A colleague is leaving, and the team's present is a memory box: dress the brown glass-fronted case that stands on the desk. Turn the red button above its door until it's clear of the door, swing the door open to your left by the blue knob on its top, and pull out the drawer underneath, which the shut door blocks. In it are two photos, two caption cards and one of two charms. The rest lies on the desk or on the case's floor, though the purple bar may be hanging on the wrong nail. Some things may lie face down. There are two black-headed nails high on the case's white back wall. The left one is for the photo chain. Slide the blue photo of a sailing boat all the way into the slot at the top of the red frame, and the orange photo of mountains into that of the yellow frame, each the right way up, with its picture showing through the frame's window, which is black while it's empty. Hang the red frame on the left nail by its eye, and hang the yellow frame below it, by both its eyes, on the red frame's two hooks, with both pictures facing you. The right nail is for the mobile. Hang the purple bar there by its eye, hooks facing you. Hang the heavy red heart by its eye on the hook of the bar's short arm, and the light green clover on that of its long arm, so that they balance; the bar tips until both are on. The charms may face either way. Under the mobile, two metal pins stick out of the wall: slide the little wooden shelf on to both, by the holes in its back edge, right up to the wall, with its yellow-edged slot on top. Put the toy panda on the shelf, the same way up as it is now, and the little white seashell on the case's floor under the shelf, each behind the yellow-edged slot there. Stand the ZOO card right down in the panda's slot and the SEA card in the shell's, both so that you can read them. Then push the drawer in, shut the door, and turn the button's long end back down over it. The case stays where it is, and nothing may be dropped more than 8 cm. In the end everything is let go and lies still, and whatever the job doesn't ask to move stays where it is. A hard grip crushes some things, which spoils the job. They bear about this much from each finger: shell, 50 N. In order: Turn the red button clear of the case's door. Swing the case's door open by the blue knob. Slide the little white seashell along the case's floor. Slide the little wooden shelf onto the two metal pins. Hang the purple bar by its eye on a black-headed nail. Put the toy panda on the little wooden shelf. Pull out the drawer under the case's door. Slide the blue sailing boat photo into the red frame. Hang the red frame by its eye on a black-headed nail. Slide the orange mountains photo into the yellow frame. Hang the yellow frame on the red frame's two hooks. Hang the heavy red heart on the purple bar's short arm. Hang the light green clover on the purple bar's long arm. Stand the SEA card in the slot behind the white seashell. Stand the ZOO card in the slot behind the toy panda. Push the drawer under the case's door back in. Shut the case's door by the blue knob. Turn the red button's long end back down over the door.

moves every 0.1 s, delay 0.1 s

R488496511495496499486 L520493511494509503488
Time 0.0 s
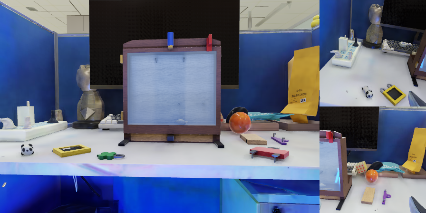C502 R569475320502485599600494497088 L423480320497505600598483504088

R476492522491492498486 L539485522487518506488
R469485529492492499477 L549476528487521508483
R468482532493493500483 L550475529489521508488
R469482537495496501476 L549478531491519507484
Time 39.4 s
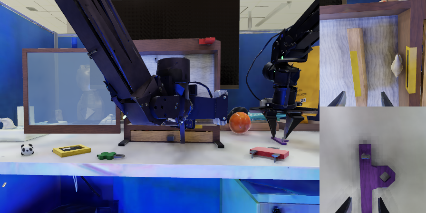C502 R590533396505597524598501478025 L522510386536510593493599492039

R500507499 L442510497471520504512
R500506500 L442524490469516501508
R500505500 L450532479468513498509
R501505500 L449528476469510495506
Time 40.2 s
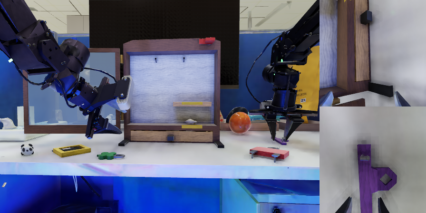C502 R590535396505597523597501477025 L475520378561557556497572430063

L445511474474495482500
L445509473474493480500
L446505475476491477500
L445502476478490476500
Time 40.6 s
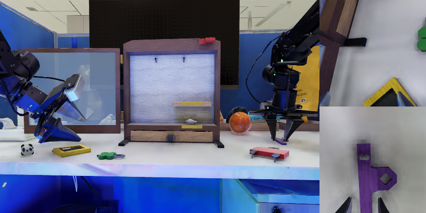C502 R590535396505597523597501477025 L451523371569556546521545413066

L445498477480488475500
L446497478482487473500
L447497479484486472500
L447497480485485472500
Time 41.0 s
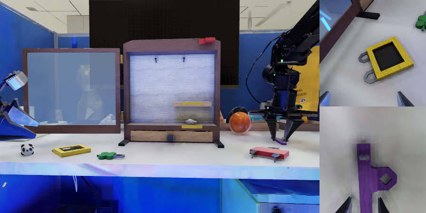C502 R590535396505597523597501477025 L427522365575544550548516414066

L476505490491492482500
L506515501496498491500
L504513503498499496500
L503505500
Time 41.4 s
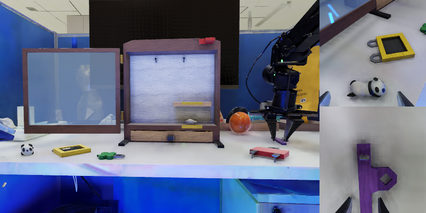C502 R590535396505597523597501477025 L422525364576537553557503418066

L502500498
L503501497
L503501497
L503501497
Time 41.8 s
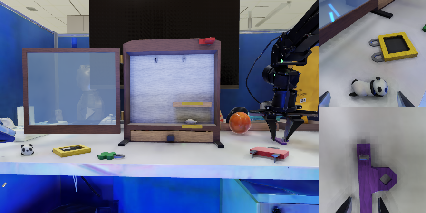C502 R590535396505597523597501477025 L422525364576537553557502418066

L502500498
L502500498
hold
hold
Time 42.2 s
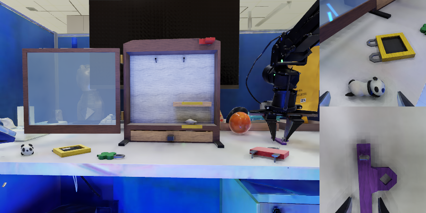C502 R590535396505597523597501477025 L422525364577536553556501417066

hold
hold
R500500500500500500475 L504507504500503500500
R500500500500500500475 L507512508501505500500
R500500500500500500489 L507512508501505500500
